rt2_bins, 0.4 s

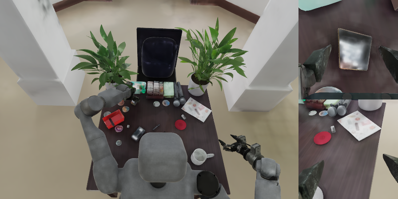R 301 -437 207, 75 34 -57, 41 -91 -1, 88. L 678 168 31, 38 -20 -90, -35 -94 6, 71. Camera -154 47 1286, 56 0 -83, 3 -100 2

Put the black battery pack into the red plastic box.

0 128 128 128 128 128 128 0 128 128 127 128 129 128 196
